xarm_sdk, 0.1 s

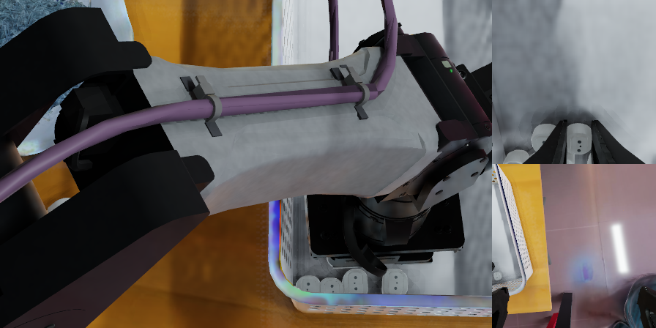R 273 -270 300, 45 1 -89, 2 -100 0, 90. L 254 -33 15, -1 0 -100, 34 -94 0, 16. Camera 25 -6 770, 33 10 -94, 29 -96 0
right.set_servo_cartesian([272.6, -270.0, 300.0, 179.9, -26.6, 1.4])
right.set_gripper_position(850)
left.set_servo_cartesian([253.7, -33.0, 15.2, -179.9, 0.6, 19.6])
left.set_gripper_position(150)

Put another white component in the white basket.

right.set_servo_cartesian([272.6, -270.0, 300.1, 179.9, -26.6, 1.4])
left.set_servo_cartesian([251.5, -26.2, 16.2, -179.9, 1.0, 19.5])
left.set_gripper_position(275)
